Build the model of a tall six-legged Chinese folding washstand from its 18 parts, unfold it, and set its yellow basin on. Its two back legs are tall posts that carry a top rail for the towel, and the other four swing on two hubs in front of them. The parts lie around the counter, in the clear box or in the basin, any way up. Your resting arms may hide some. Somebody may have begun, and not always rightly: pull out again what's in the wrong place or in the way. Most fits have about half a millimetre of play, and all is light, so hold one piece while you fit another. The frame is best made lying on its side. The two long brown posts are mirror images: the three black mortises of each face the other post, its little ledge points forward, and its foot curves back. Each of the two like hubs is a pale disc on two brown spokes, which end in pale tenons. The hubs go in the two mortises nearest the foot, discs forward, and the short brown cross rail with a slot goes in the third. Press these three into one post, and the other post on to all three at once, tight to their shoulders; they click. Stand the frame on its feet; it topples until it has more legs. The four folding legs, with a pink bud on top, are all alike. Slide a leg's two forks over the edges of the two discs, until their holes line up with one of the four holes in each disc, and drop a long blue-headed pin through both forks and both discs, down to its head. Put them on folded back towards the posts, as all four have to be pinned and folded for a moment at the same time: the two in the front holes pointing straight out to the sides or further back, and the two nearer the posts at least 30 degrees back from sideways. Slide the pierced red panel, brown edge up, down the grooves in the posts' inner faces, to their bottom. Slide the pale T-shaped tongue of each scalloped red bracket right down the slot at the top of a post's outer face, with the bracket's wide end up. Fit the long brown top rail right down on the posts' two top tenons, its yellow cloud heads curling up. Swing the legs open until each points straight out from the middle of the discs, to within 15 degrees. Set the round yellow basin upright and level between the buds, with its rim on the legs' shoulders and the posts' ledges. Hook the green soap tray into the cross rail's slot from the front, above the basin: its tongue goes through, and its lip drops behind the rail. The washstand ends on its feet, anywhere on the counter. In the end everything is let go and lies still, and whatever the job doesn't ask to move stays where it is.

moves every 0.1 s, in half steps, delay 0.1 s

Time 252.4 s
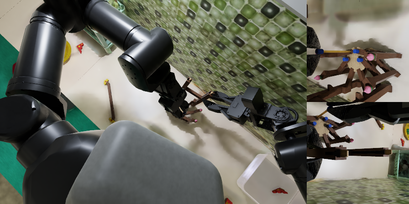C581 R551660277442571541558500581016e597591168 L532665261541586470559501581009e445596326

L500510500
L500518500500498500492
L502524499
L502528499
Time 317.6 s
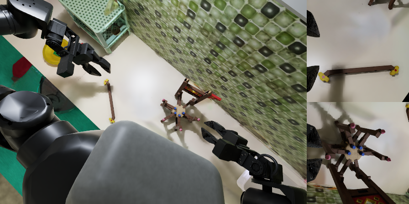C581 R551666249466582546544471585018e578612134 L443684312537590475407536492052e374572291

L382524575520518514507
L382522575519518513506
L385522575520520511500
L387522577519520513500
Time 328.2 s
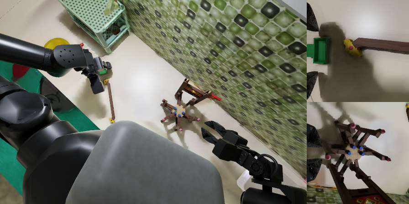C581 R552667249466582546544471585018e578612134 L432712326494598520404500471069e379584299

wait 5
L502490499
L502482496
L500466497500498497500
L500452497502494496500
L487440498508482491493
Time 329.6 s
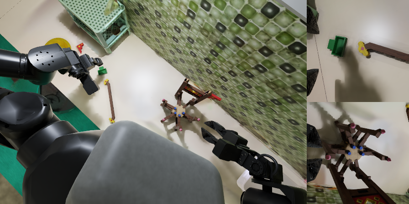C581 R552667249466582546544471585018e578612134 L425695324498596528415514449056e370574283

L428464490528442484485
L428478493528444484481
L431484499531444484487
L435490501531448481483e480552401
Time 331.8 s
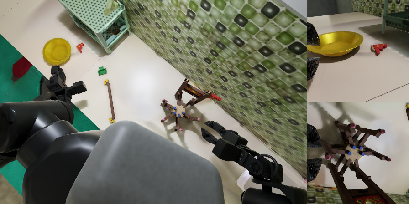C581 R552667249466582546544471585018e578612134 L379702329473547584514588455019e376612221

L487520543e488516542
L486518541e488512542
L489514539
L491510526
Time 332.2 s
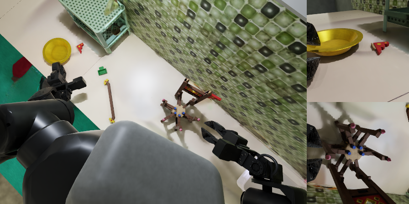C581 R552667249466582546544471585018e578612134 L377707335473547584514588455019e374615227

L496506520
L496502511
L498500507
hold
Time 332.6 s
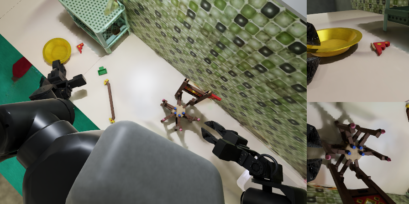C581 R552667249466582546544471585018e578612134 L376708338473547584514588455019e374616229

hold
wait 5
L500500500500502500481
L500500500500502500481
L499500498500500500488
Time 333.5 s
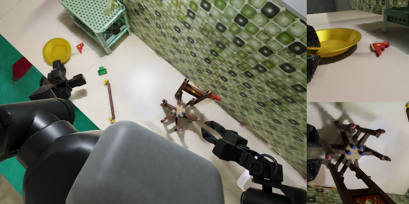C581 R552667249466582546544471585018e578612134 L376708339474547584514588455010e374617230

L497500497500500500494
L497500497500500500494
L497500497500500500494
L497500497
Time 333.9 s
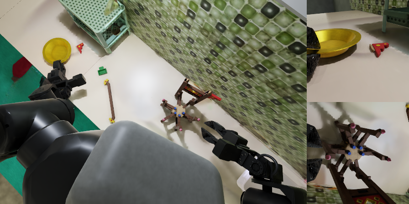C581 R552667249466582546544471585018e578612134 L376708339474547584514588455007e374616229

L497500497
L497500497
L497500497
L497502497
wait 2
R495498494497506508506 L499490498
R487498488492512518506 L499478498
R477498480488520529537 L500448503496500498494
R471498475486526539534 L504428507493500498494
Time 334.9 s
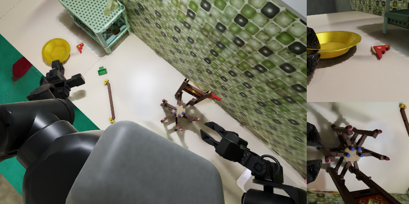C581 R550666247461581544552479583026e578613134 L375705338474548584515588454007e373613229

R465498469478530545540 L505392524492504499494
R463500466472534550534 L509378532486506496494
R463508466471532552536 L508358540482506497494
R463520466469532553525 L510352542480506499494
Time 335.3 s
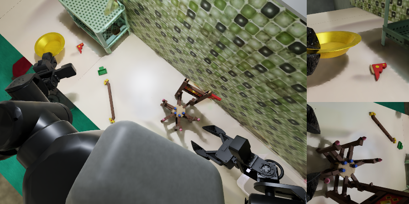C581 R542667240445572541570514570073e573618132 L376687340476559577517581444007e368599229

R465534469470528547514e456554501 L523360533479514503494
R468540472471524543505e459550504 L531376521474518507494
R475540480478518532500 L546406495468526512494
R483538483483512523500 L561424482465536517494
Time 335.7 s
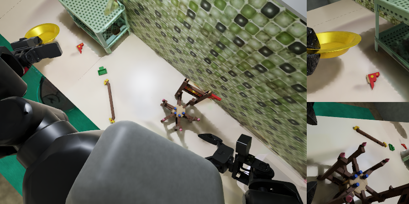C581 R536673234431561539571550549093e565627132 L380664343481574564511567426007e365580232

R489522491490506513500 L572448461459544520494
R495508497497502505500 L576456456459548520494
L575464449459550517494
L576464450461552513494
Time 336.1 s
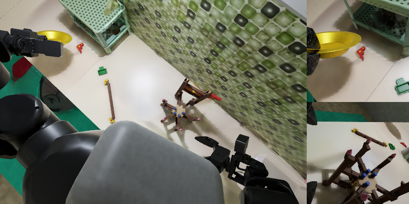C581 R534677232428558538569558543093e563629132 L395655333489590543479540411007e366562238

L573464450462552509494
L570462453463552506494
L570464453464552502494
L574464454466554498494
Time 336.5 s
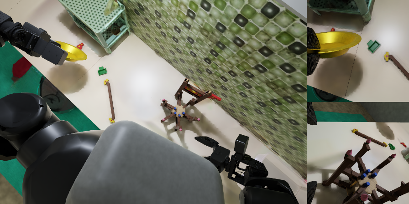C581 R534677232428558538569558543093e563629132 L411649320496599517445512417007e368554243

L574466454465554493494
L576468453465556490494
L576470453467554483494
L576470450467554481494
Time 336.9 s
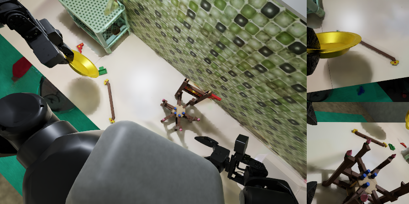C581 R534677232428557538569558543093e563629132 L426643308504599489417497444007e367556255

L576470450468552478494
L579470451469552474494
L584482451473552468494
L591490453474550464494
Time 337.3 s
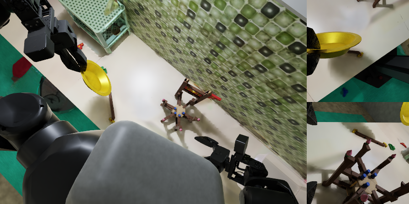C581 R534677232428557538569558543093e563629132 L442637297512592464402504479007e368562272

L603510454477548461494
L612524459480546459494
L621538459483544456494
L626544463487542451494
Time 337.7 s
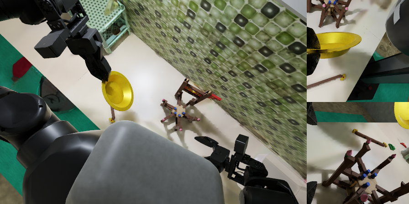C581 R534677232428557538569558543093e563629132 L463639289521581446406531510007e376574293

L626546463488542449494
L625548464489540451494
L627548464492536448494
L627546464492534448494
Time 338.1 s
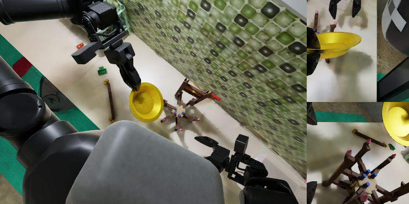C581 R534677232428557538569558543093e563629132 L489648282532567433430564531007e395588313

L620544465494532450494
L619542466495528449494
L598536473496520456494
L580530479497516466494
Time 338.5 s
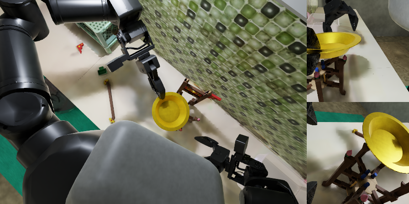C581 R534677232428557538569558543093e563629132 L512659276539552424465585540007e418601322

L552522490497510479494
L533514493498504489494
L514506498
L507500496
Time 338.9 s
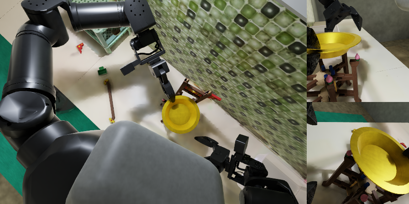C581 R534677232428557538569558543093e563629132 L521663274541546421479589541007e426608322

L503496497
L503496497
L503498497
L503498497
L503496497
L503498497
L502498496
L500498497
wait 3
L500502500499500498494
L500508503496500498494
L500516506493500498494
